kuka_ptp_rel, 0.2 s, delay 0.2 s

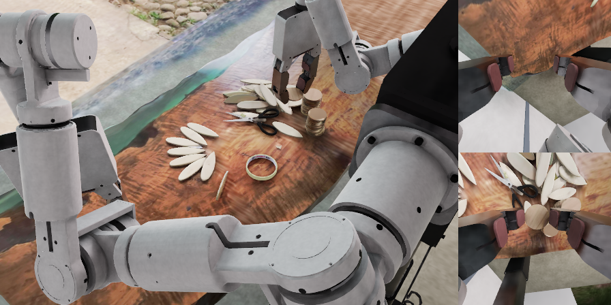R joints 151 -111 -89 -86 160 -147 -161, 421 -276 118, 1 0 -100, -33 -94 0, 55. L joints -149 -74 112 -107 -70 148 -23, 443 426 235, -6 -5 -100, -66 -74 8, 102. Camera -55 689 1021, 40 -55 -74, -81 -59 0

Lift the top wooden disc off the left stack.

R: PTP_REL {A1 -0.06, A2 0.07, A3 0.06, A4 -0.16, A5 0.17, A6 0.01, A7 -0.30}
R: GRIP(53.7)
L: PTP_REL {A1 0.06, A2 -0.19, A3 0.07, A4 0.40, A5 -0.07, A6 -0.23, A7 0.47}
